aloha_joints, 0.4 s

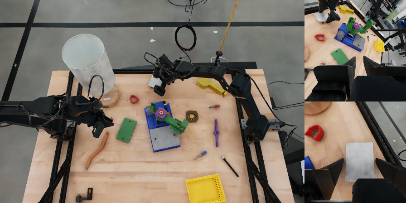R joints -33 131 93 -23 -5 -9, 285 -4 29, 18 45 -88, 93 -38 0, 79. L joints 3 45 40 -36 2 -38, -2 199 214, -1 -76 -65, -77 -41 49, 16. Camera -271 15 1049, 40 1 -92, 1 -100 -1
[0.046, 0.786, 0.697, -0.628, 0.028, -0.659, 0.20, -0.572, 2.294, 1.627, -0.398, -0.096, -0.164, 0.99]

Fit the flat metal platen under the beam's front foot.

[0.046, 0.786, 0.697, -0.628, 0.028, -0.659, 0.21, -0.570, 2.304, 1.634, -0.392, -0.090, -0.157, 1.00]
